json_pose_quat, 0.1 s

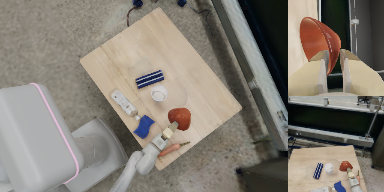R 476 -139 103, 97 23 6, -6 -1 100, 22. Camera 294 -117 1394, 10 15 -98, 84 -55 0
{"arm": {"position": [0.476, -0.139, 0.103], "rotation": [0.452, 0.424, 0.539, 0.571], "gripper": 0.022}}

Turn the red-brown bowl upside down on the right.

{"arm": {"position": [0.470, -0.140, 0.096], "rotation": [0.442, 0.434, 0.547, 0.563], "gripper": 0.030}}
